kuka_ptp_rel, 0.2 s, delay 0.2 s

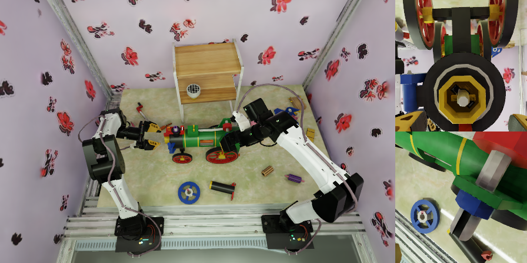R joints 30 85 85 -65 -22 9, 264 -83 231, 16 52 -84, 47 -79 -40, 93. L joints 12 113 85 -84 64 -62, 341 229 161, 4 -91 -41, 100 2 6, 60. Camera -129 44 961, 53 1 -85, -1 -100 -2

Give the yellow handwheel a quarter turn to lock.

L: PTP_REL {A1 0.08, A2 0.15, A3 0.00, A4 -0.01, A5 0.21, A6 0.39}
L: GRIP(60.0)
